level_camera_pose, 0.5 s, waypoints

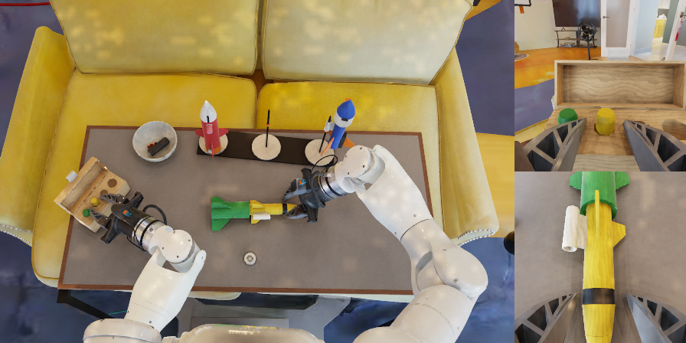R 106 1225 444, -60 80 -6, -6 3 100, 44. L -392 1180 431, -83 24 51, 52 2 85, 34. Camera 1459, 2 91 41, 100 -2 0
R527806361440580494494503600044 L402795358417524551552502585034

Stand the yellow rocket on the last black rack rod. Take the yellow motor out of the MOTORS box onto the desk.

R524809360440580494494503600038 L400795359417524551552501585029
